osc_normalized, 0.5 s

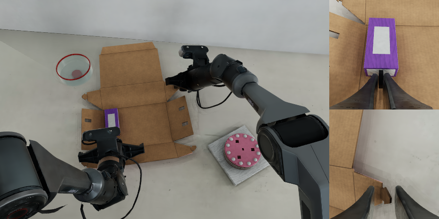R 518 -23 39, 34 48 -81, 37 -86 -35, 20. L 318 151 28, 77 21 -61, 25 -97 -2, 5. Camera 21 -21 713, 51 5 -86, 9 -100 0

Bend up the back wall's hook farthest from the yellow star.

[0.000, -0.002, -0.006, -0.002, -0.003, -0.004, 0.96, 0.000, 0.000, 0.000, 0.000, 0.000, 0.000, 0.99]
